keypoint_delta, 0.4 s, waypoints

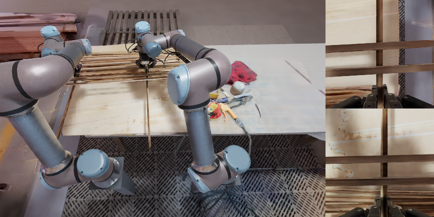R -100 822 800, 0 100 1, -100 0 -6, 11. L -559 824 760, 0 100 0, -100 0 -4, 11. Camera 944, 0 85 52, 100 0 0

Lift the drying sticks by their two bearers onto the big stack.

R547513647489500498510500499 L546512646511501500490501499
